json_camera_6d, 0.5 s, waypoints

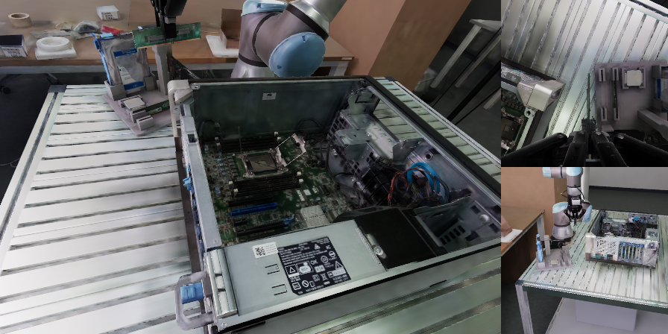R -151 -253 462, -12 68 72, -62 -62 48, 2. Camera 417, 13 -68 -72
{"arm": {"position": [-0.151, -0.253, 0.462], "rotation": [-0.776, 0.387, -0.498, -0.619, -0.622, 0.480], "gripper": 0.002}}

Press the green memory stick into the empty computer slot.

{"arm": {"position": [0.000, -0.146, 0.381], "rotation": [-0.915, 0.213, -0.344, -0.389, -0.696, 0.604], "gripper": 0.000}}
